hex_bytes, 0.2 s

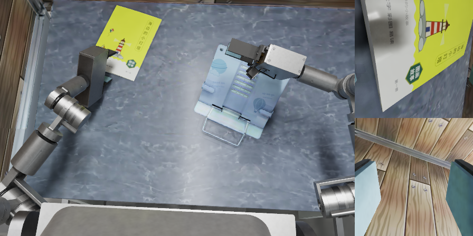R 134 687 415, -94 -10 33, -3 -93 -37, 46. L -213 905 484, 26 69 68, 24 -72 65, 82. Camera 957, 0 94 33, 100 0 0

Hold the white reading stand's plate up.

8008008008008008007257F883B7A281280C80A499
